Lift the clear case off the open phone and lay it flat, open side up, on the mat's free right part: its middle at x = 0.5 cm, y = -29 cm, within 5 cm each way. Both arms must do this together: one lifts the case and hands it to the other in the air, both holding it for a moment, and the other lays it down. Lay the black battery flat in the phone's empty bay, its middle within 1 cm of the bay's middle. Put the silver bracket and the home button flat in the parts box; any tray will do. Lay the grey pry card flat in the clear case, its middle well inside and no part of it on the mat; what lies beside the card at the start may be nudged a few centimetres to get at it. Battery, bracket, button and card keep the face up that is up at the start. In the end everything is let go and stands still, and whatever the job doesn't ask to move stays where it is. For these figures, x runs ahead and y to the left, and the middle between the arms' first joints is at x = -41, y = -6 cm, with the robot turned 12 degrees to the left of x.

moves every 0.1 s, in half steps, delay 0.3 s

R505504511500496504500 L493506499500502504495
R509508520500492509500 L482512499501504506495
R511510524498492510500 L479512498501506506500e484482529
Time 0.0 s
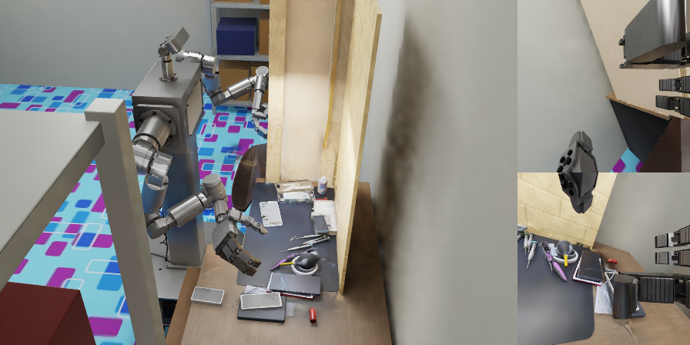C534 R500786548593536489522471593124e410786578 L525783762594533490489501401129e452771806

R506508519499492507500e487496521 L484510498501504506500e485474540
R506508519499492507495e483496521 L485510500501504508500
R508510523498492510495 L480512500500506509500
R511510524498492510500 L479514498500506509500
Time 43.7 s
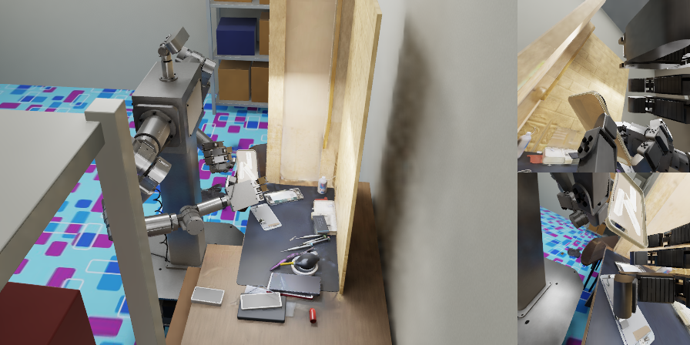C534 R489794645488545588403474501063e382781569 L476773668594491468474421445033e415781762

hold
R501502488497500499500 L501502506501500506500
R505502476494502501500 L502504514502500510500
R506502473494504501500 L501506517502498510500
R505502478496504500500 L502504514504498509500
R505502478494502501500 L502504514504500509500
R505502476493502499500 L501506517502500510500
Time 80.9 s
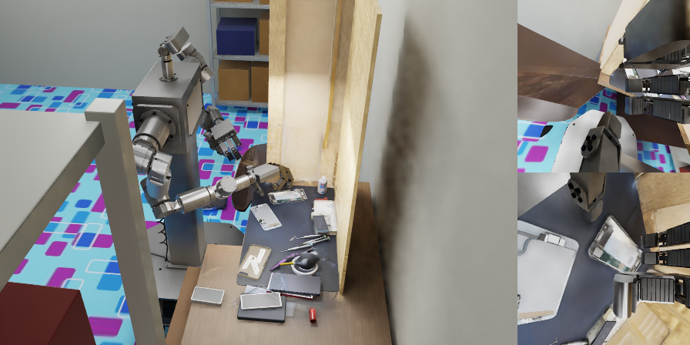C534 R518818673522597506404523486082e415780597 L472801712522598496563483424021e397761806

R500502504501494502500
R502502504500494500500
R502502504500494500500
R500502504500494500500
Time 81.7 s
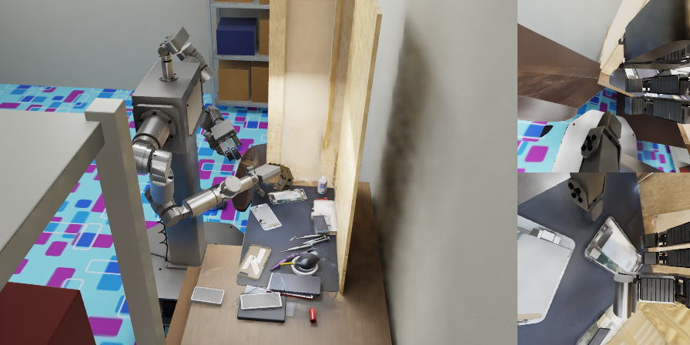C534 R519818675521598507405522479082e422782590 L472801712522598496563483424021e397761806

R502502504501494502500
R502502504500494500500
hold
hold
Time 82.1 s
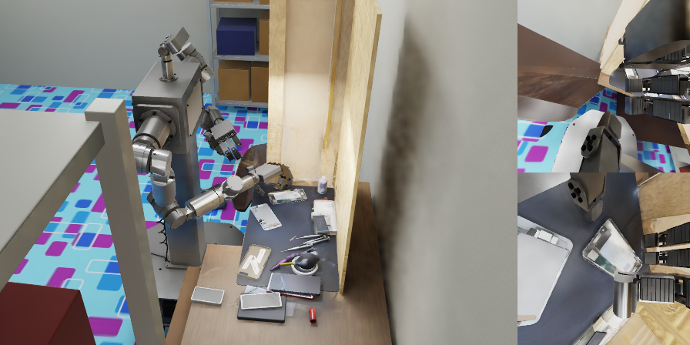C534 R519818676520598508405521475082e426782587 L472801712522598496563483424021e397761806

hold
hold
hold
hold
hold
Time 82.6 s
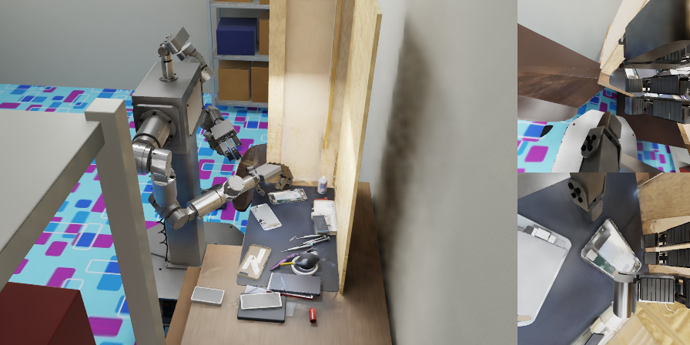C534 R519819676520598508406521473082e428782586 L472801712522598496563483424021e397761806

R500504500
R501504502
R500504500
R500504500
R500506500
R500506500
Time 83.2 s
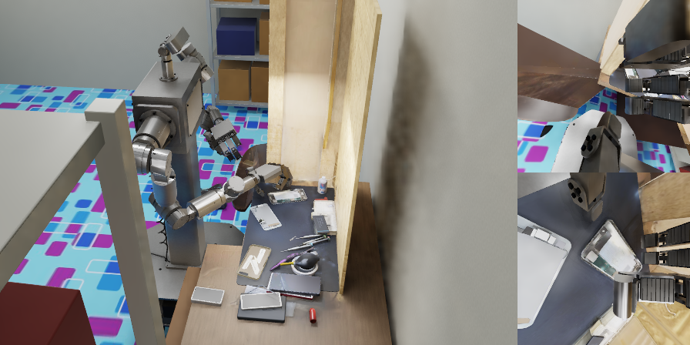C534 R518819677519598508406521472082e428782586 L472801712522598496563483424021e397761806

R500504500
R501502502
R499504503
R500504500
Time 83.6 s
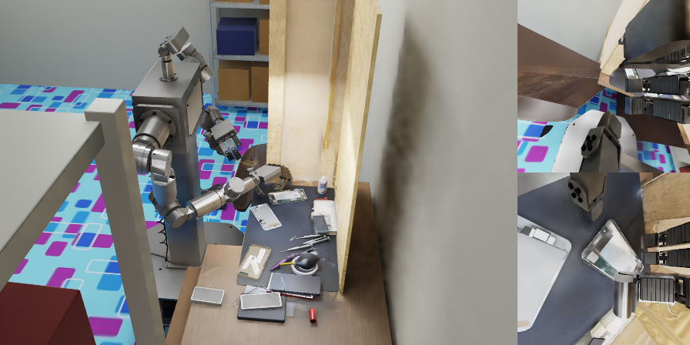C534 R519820677519598508406521472082e427782588 L472801712522598496563483424021e397761806

R500504500
hold
hold
hold
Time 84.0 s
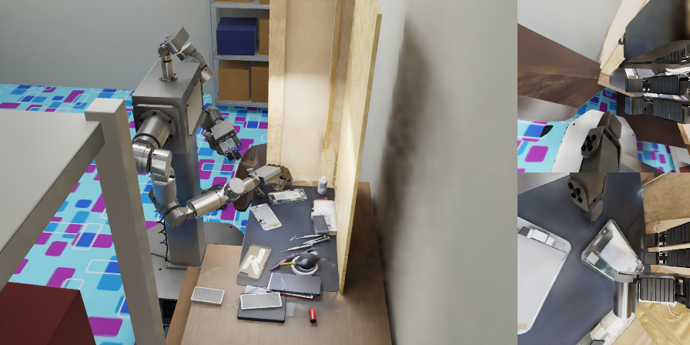C534 R518821677519598508406521472082e426781589 L472801712522598496563483424021e397761806

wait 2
R511500504
R520500506
R500500500500500500500
R500500500500500500500
R496524491494502501500
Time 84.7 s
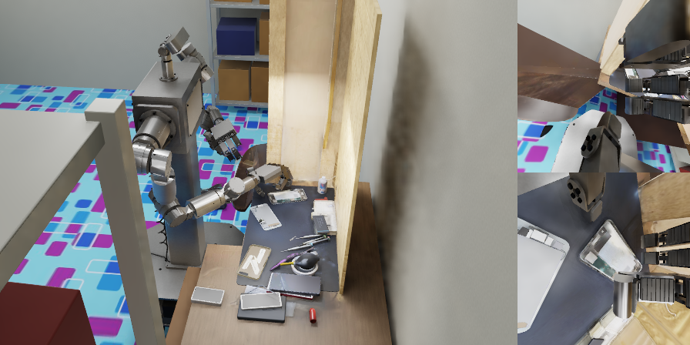C534 R519821678519598509406521473082e426781589 L472801712522598496563483424021e397761806

R492504497
Re498502496
hold
hold
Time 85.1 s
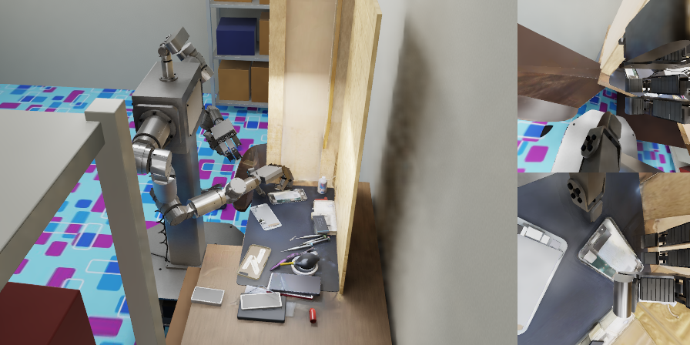C534 R520821677519598508406521473081e426781590 L472801712522598496563483424021e397761806

hold
R500498500
R500494500
R507494501
R515496504
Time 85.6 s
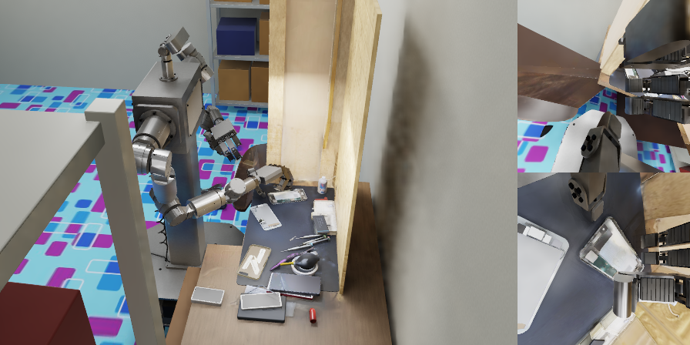C534 R519821677519598508406521473081e426781590 L472801712522598496563483424021e397761806

R518496507
R520498504
R518498505
R516498506
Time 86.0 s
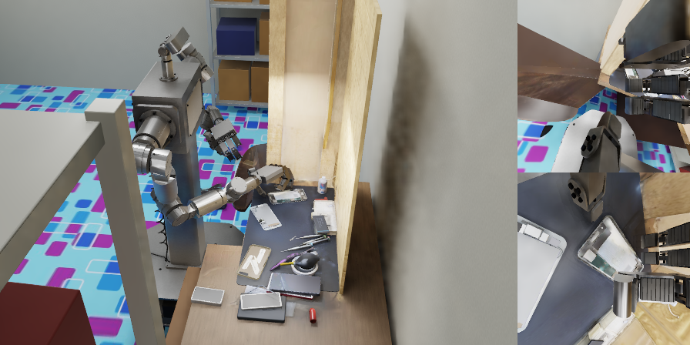C534 R521821677519598508406520473081e428781590 L472801712522598496563483424021e397761806

R512498503
R510498502
R512498503
R512500503
